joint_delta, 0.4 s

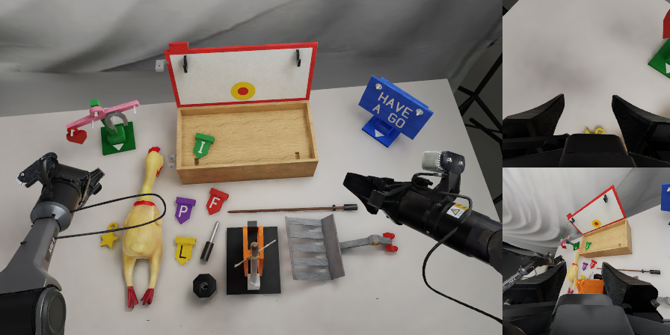R joints 0 66 -58 55 46 -16, 318 -166 339, 67 58 -45, 15 -71 -68, 56. L joints 4 116 -80 29 48 -59, 430 406 85, 22 38 -90, 71 -70 -12, 77. Camera 94 30 899, 43 -4 -90, -9 -100 0

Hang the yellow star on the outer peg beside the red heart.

R500500500500500500501 L513481504355569441501
